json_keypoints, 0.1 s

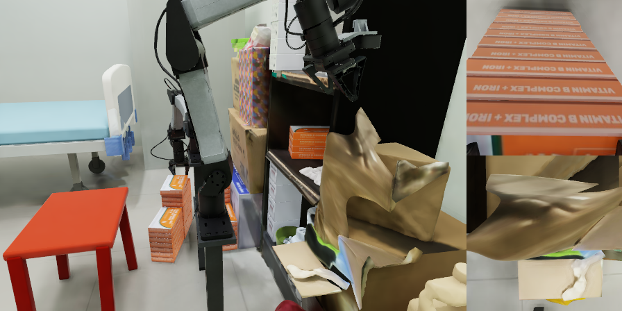R 271 -276 834, 45 0 -89, -1 -100 -1, 98. L -77 637 277, 2 -7 -100, 98 -20 3, 63. Camera -61 -855 913, 17 93 -33, 98 -18 0
{"right": {"points": [216.3, -276.7, 941.4, 271.2, -217.0, 835.0, 270.2, -335.2, 833.8]}, "left": {"points": [-79.4, 645.0, 396.5, -36.9, 628.7, 278.0, -118.0, 645.1, 275.5]}}

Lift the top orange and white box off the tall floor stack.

{"left": {"points": [-103.6, 636.7, 410.9, -61.7, 630.1, 291.3, -144.1, 639.4, 290.6]}}
